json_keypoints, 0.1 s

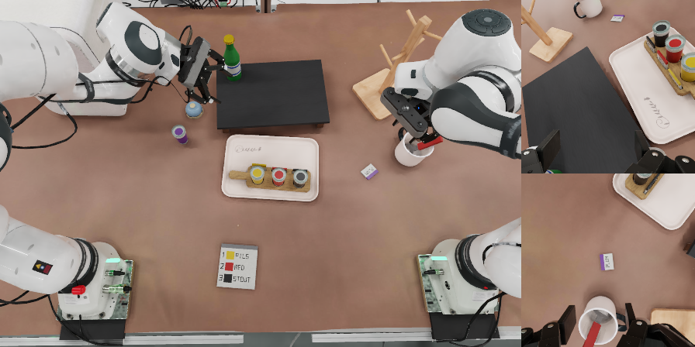R 307 -335 262, 0 0 -100, 83 56 0, 58. L 480 139 207, -5 -65 -76, -87 40 -28, 80. Camera -96 26 1037, 35 1 -94, -1 -100 -2
{"right": {"points": [306.6, -335.4, 381.6, 275.0, -357.2, 261.4, 339.3, -313.6, 261.8]}, "left": {"points": [486.0, 216.6, 298.5, 436.0, 158.9, 193.1, 523.3, 118.5, 221.6]}}

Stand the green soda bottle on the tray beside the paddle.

{"right": {"points": [306.5, -335.6, 381.7, 274.8, -357.3, 261.5, 339.2, -313.8, 261.8]}, "left": {"points": [520.2, 235.2, 278.2, 476.3, 160.9, 180.9, 572.4, 142.8, 203.0]}}
